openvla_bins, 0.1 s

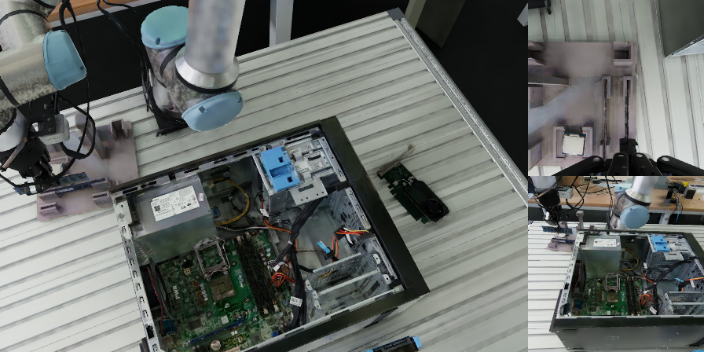R -406 10 863, 0 46 89, 25 86 -44, 2. Camera 887, 0 -46 -89

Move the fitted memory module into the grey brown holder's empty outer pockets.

128 131 134 128 128 128 0
